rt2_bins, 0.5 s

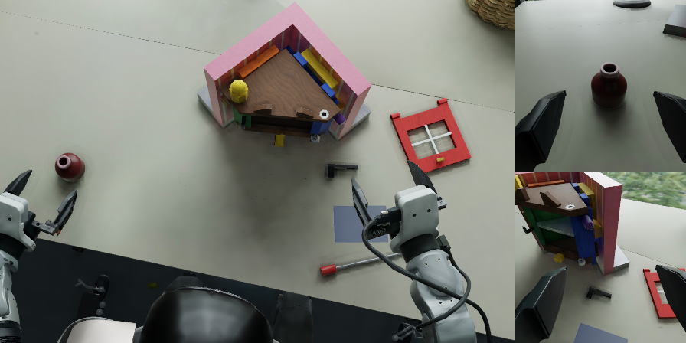R 304 -169 170, 84 46 -28, 48 -88 1, 79. L 214 344 53, 95 -17 -27, -18 -98 -2, 79. Camera 77 -32 936, 25 5 -97, 20 -98 0

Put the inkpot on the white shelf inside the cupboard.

0 128 128 128 128 128 128 10 126 131 118 122 128 125 11
